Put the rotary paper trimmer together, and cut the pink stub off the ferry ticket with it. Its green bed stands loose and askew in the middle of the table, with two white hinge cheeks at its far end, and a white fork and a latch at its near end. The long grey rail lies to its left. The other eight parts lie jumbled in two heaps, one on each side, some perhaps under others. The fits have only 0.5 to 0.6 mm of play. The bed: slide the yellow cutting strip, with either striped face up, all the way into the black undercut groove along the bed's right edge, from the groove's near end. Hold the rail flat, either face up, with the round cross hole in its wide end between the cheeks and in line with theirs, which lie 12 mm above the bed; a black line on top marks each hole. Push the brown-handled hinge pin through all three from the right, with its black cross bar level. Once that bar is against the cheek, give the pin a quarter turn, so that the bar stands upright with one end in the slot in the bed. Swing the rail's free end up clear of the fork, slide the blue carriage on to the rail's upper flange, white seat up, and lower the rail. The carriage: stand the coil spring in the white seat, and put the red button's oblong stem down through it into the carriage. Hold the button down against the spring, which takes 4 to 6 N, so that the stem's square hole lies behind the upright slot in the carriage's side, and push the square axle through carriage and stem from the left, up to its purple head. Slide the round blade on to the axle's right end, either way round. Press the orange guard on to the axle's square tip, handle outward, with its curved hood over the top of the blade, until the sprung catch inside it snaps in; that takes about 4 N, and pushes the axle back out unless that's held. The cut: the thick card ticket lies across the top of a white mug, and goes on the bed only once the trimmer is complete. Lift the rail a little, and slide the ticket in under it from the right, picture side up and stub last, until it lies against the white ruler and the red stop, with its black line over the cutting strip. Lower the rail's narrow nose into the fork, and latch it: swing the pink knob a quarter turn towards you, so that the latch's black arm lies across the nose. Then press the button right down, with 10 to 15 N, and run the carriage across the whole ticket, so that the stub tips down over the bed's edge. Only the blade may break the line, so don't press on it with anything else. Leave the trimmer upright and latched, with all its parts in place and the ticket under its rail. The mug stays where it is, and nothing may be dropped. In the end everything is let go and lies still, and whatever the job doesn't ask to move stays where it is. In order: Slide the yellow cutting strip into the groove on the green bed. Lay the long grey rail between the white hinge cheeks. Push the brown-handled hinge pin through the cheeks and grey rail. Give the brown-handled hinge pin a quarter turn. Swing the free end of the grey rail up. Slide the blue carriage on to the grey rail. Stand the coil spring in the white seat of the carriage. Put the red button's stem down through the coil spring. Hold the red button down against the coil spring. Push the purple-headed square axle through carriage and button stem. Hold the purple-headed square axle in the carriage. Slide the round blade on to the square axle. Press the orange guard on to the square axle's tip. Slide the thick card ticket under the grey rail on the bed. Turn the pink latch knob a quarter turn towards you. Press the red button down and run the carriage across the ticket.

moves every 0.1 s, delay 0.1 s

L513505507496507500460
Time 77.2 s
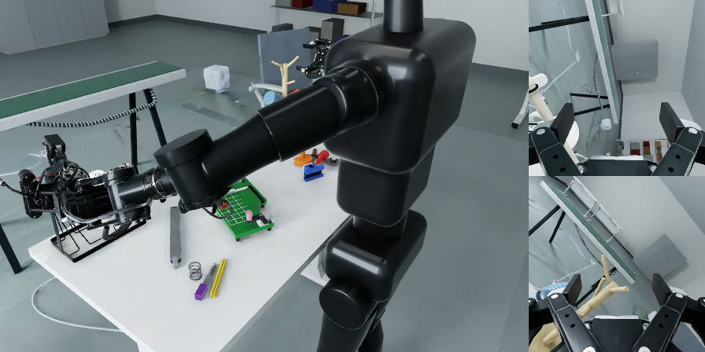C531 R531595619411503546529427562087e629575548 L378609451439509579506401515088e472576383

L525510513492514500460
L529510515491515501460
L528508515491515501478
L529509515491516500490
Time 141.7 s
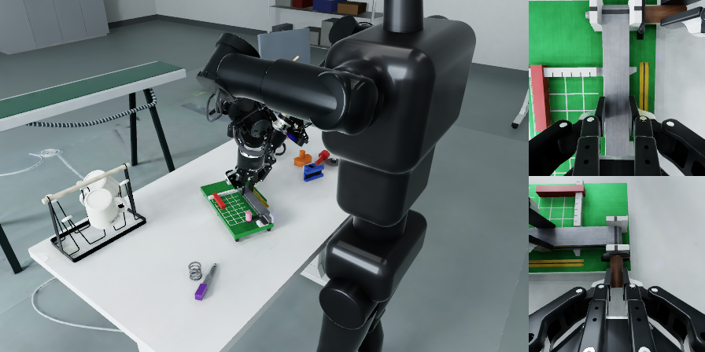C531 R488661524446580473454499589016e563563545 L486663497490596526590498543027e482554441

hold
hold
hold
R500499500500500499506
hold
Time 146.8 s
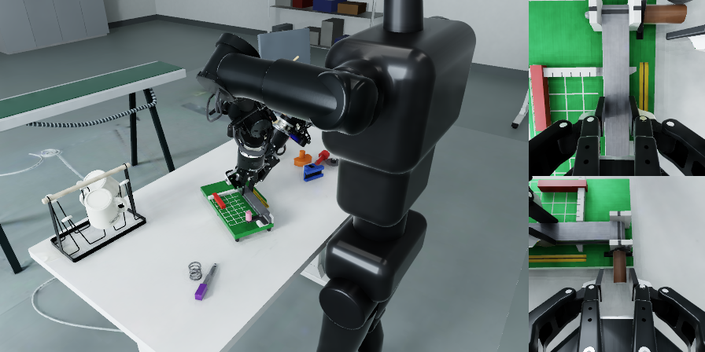C531 R490662524447580474454499589029e577578549 L486663497490596526590497543027e482554441

R498499498500500501486
R499499499500500501495
R499499499500500500495
R499498499500500500495
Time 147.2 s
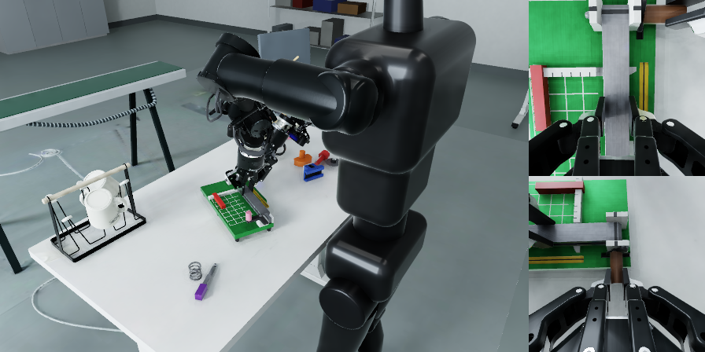C531 R490662524447580474455499589016e576578549 L486663497490596526590497543027e482554441

R499499498502500502505
R499499499505500503500
R499499499509499505500
R499499499512499507500
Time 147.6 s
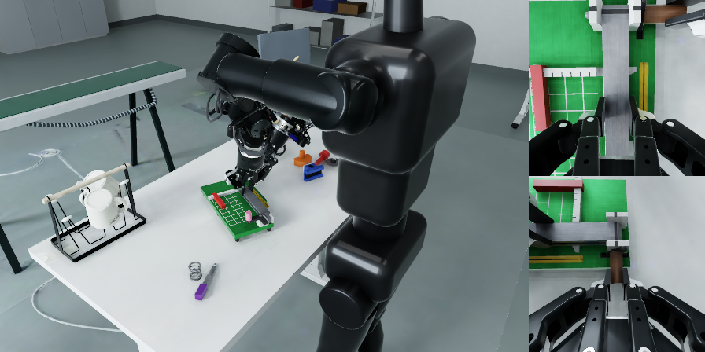C531 R489662524444580478455493589016e577578549 L486663497490596526590497543027e482554441

R500499498514500508500
R500499498515500509500
R500499498515500509500
R500499498516500508500
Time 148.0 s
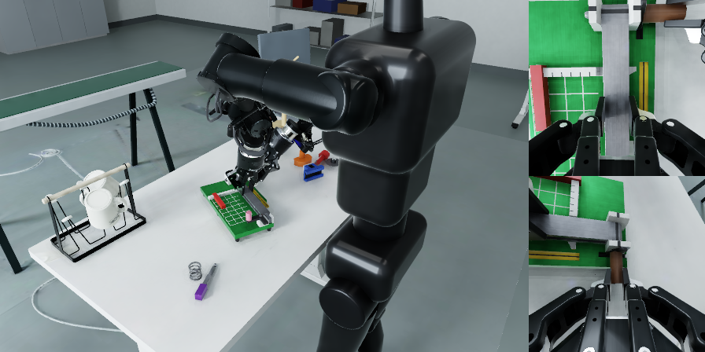C531 R489662524435576496457468585016e579580548 L486663497490596526590497543027e482554441

R500499497516499508500
R500500497516499509500
R500500497515500509500
R500500497515500509500
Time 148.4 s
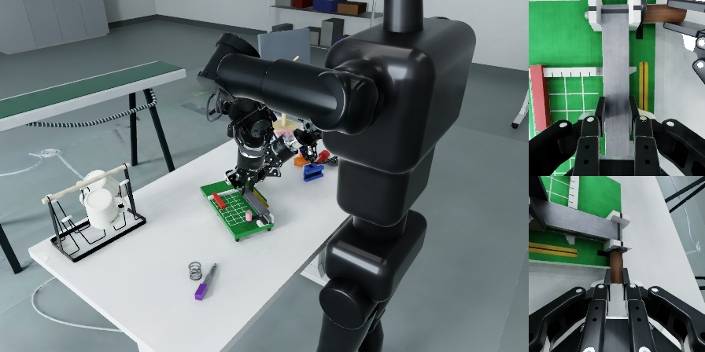C531 R489662524427567513462444574016e579586545 L486663497490596526590497543027e482554441

R500500497515499508500
R500500497513499507500e508522486
R500500497510499505500e511521487
R501501497506501504500
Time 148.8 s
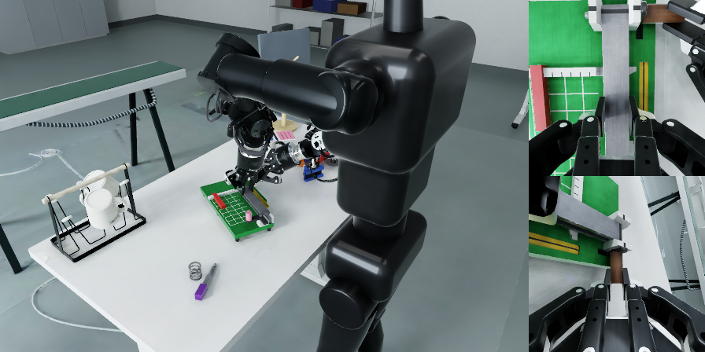C531 R489662524420555526468426559016e580593540 L486663497490596526590497543027e482554441

R500501498503500502500
R500500498
R500500498
R500500498
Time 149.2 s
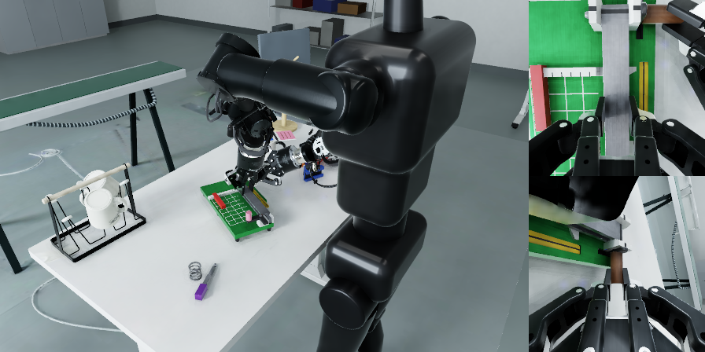C531 R489662524419552528470423556016e581596538 L486663497490596526590497543027e482554441

R500500498
R500500498
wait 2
R500500498500500500514
R500500498500500500514
R500500499500500500510
hold
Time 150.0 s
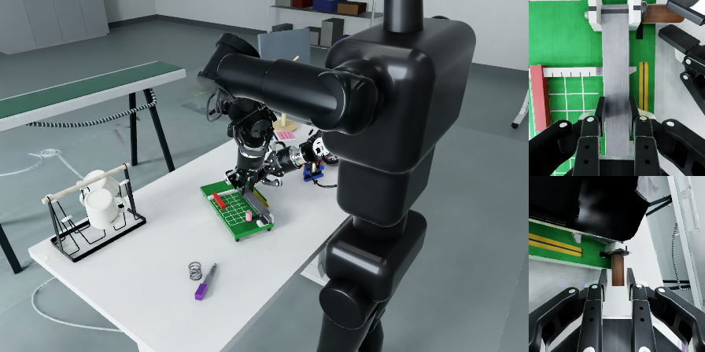C531 R489662523419551528470423556028e581596538 L486663497490596526590497543027e482554441

hold
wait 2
R514494501
R528489500
R531490501500496497529
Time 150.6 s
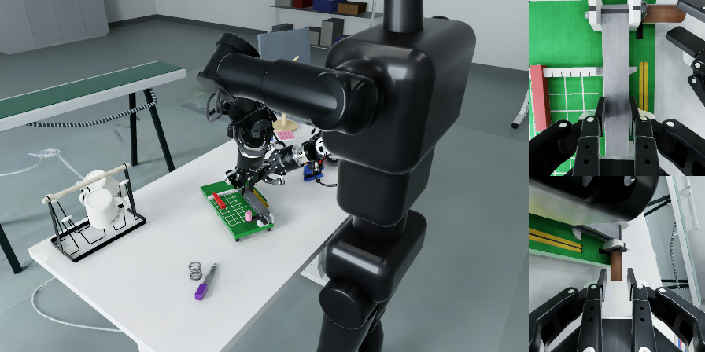C531 R493660523419551528470422556029e584595540 L486663497490596526590497543027e482554441

R528491503499492494529
R521493507500488491518e521474525
R516496509501485490500e516470523
R514496512501485490500
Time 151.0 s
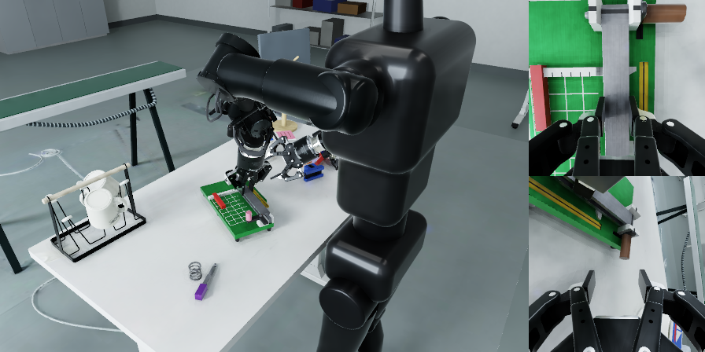C531 R504658523422560516454427551057e593587548 L486663497490596526590497543027e482554441

R513496511501485490500
R513495510501485490500
R513495510501485489500
R513496510501485489500
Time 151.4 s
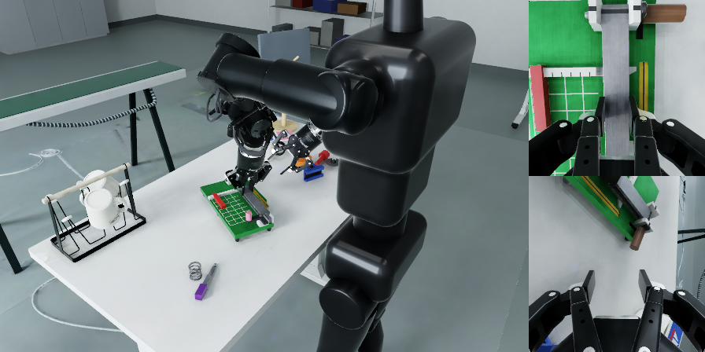C531 R510657527431572498433436538057e594573555 L486663497490596526590497543027e482554441

R513496511501484490500
R513497512501485490500
R513497513501485490500
R513496511501485490500
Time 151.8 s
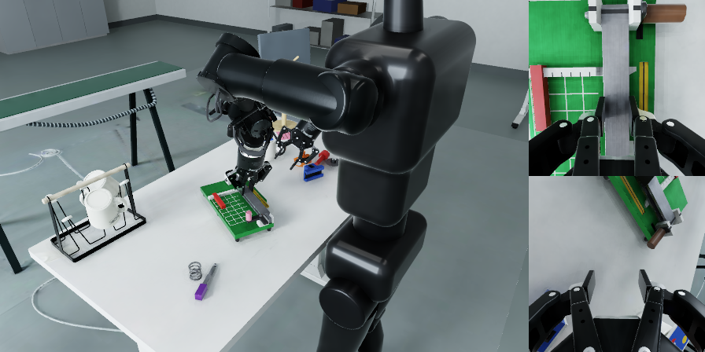C531 R516655530445582483417449520057e594562558 L486663497490596526590497543027e482554441

R512496512501485490500
R512497511501485490500
R512497511501485489500
R513497509501485489500
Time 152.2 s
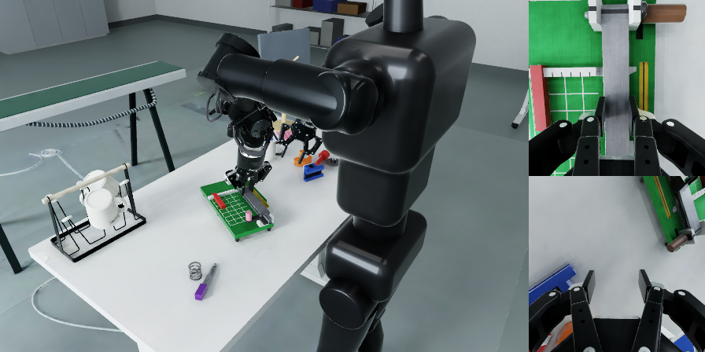C531 R523654533465589473407463500057e591556558 L486663497490596526590497543027e482554441

R511497510501485490500
R512497509501484490500
R512497509501484490500e472489491
R513497509500485490500e469489489
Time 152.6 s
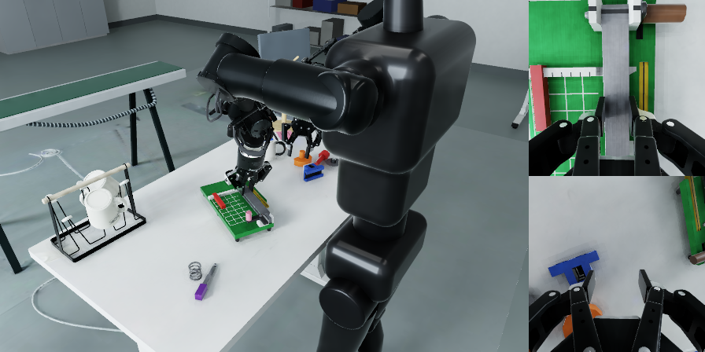C531 R529653537486593467405478478057e583554556 L486663497490596526590497543027e482554441

R513497512501484489500
R513498511501484489500
R512499510502484489500
R509506507502489493500
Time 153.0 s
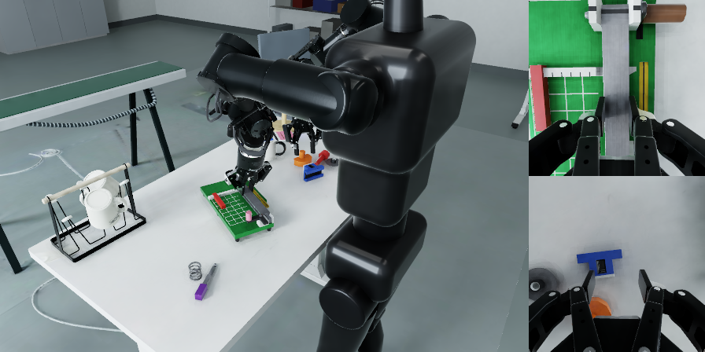C531 R535652540509593465410493457057e570551551 L486663497490596526590497543027e482554441

R505511504502494497500
R504512500500497498500e488507491
R503510499e486505489
R503508502501498498500
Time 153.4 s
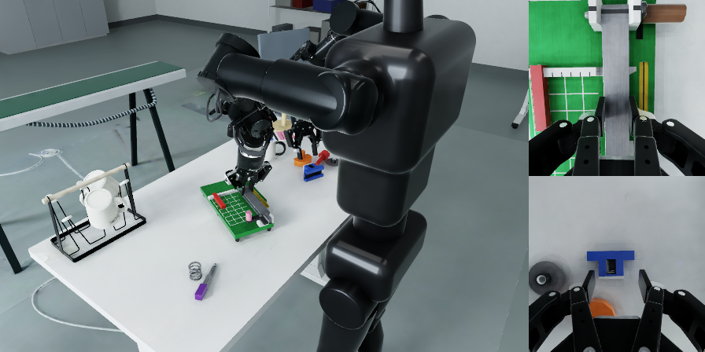C531 R537656541517593467414497449057e563552546 L486663497490596526590497543027e482554441

R502506502
R502507500500498499500
R502507500e491506492
R501506499500498499500e490504491
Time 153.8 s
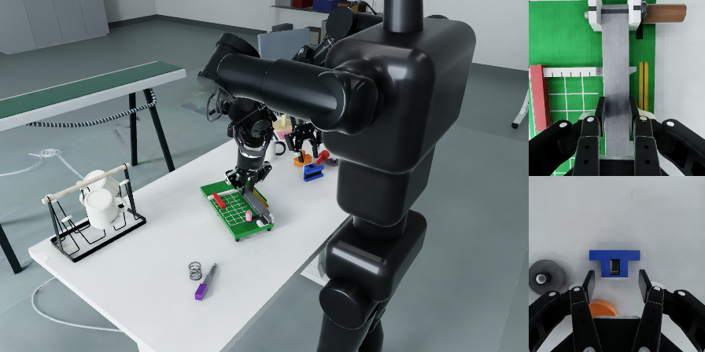C531 R537659541519593468415499448057e560554544 L486663497490596526590497543027e482554441

R502502501
R500500500
hold
hold
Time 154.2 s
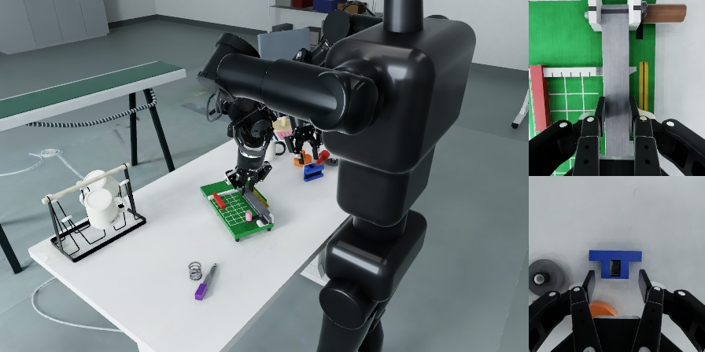C531 R538660541520593469416500446057e558556542 L486663497490596526590497543027e482554441

R501508499
R501514498
R501515497
R500512498
R500508498
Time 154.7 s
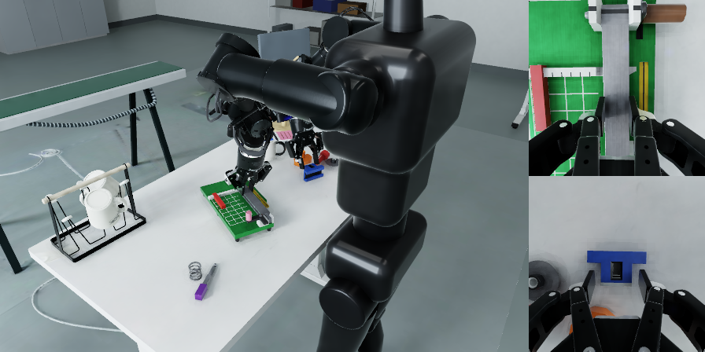C531 R538665541521593469416501446057e558560542 L486663497490596526590497543027e482554441

R499506498
R499507499
R500507498
R500507498
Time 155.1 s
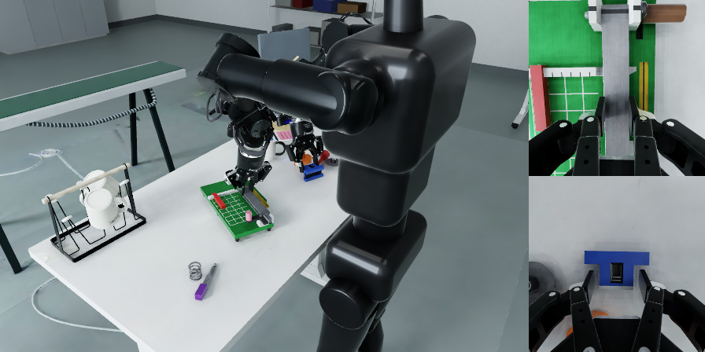C531 R539668541521593469416501446057e558563541 L486663497490596526590497543027e482554441

R499506498
R499504498
R499501499
R499500499499500500460
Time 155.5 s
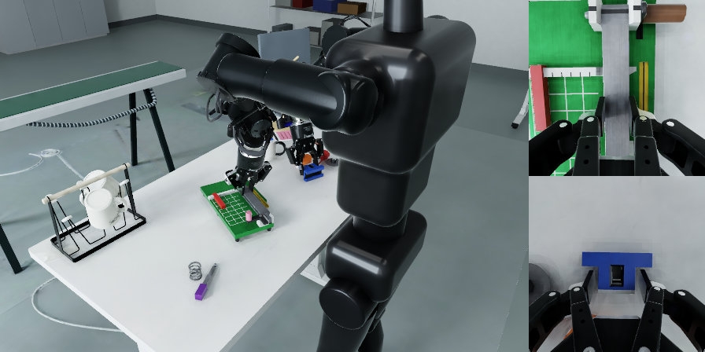C531 R539670540521593469416501446058e558565540 L486663497490596526590497543027e482554441

R499500499499500500460
R499500499500500500460
R499500499500500500462
R499500499500500500462
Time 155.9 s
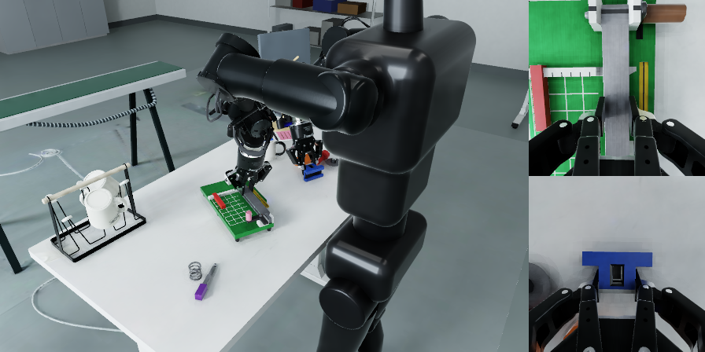C531 R539670540521593468416500446039e558565540 L486663497490596526590497543027e482554441

R500500499500500500462
hold
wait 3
R500485500
R499470500
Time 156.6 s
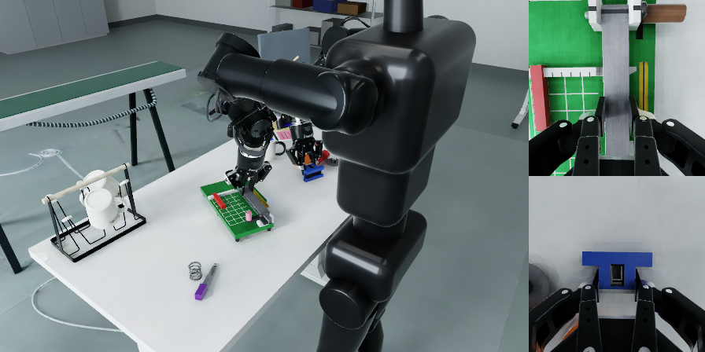C531 R539669540521592468416500446039e558563541 L486663497490596526590497543027e482554441

R498468502
R496472493501497506490 L500500500500500500473
R494472484502493510490 L500500500500500500473
R495480485500495507490 L500500500500500500475
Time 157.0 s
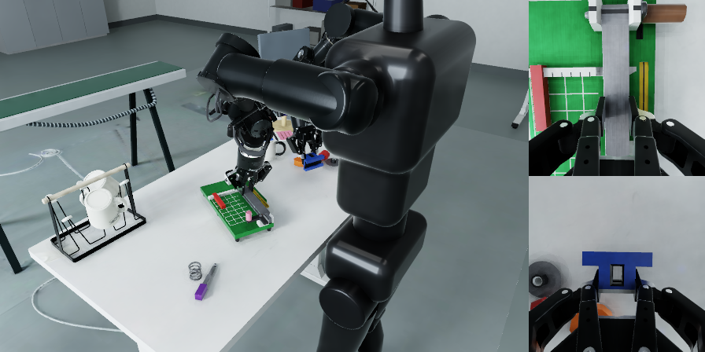C531 R537658538517594471418497443039e559550543 L486663497490596526590498543026e482554441

R494490482501494509490 L500500500500500500475
R491495477503492514490 L500500500500500500475
R488492469501490516490 L500499500
R490492471502490515490 L500499500
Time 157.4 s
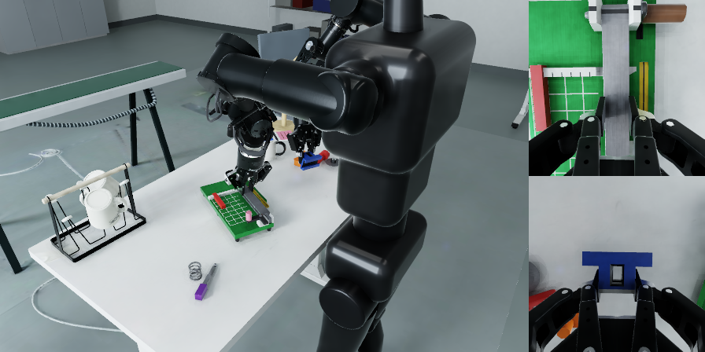C531 R534654531505597475424487436039e562540544 L486663497490596526590498543026e482554441

R490492471502490515490
R490492470502489515490
R491493470502490515490 L500498501499500499490
R491493470502490515490 L500497501497500498490
